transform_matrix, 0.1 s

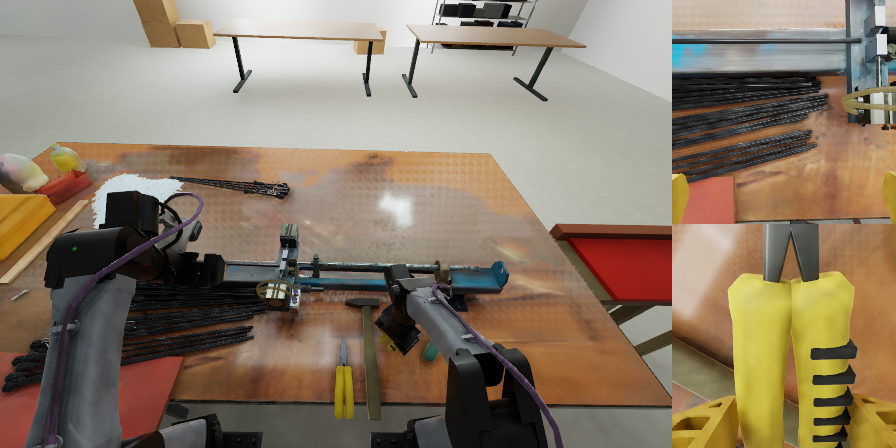R 236 -197 69, 0 0 -100, -77 -64 0, 49. L 273 265 319, 49 -2 -87, -2 -100 2, 93. Camera -48 -24 799, 70 -2 -72, 0 -100 3
right matrix: 0.637 -0.771 -0.004 0.236 -0.771 -0.637 0.004 -0.197 -0.006 0.000 -1.000 0.069; gripper: 0.049
left matrix: 0.871 -0.017 0.490 0.273 -0.007 -1.000 -0.022 0.265 0.490 0.016 -0.871 0.319; gripper: 0.093

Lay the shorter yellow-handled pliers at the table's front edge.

right matrix: 0.727 -0.686 -0.013 0.211 -0.686 -0.727 -0.004 -0.165 -0.007 0.012 -1.000 0.079; gripper: 0.006
left matrix: 0.871 -0.017 0.490 0.273 -0.007 -1.000 -0.022 0.265 0.491 0.016 -0.871 0.319
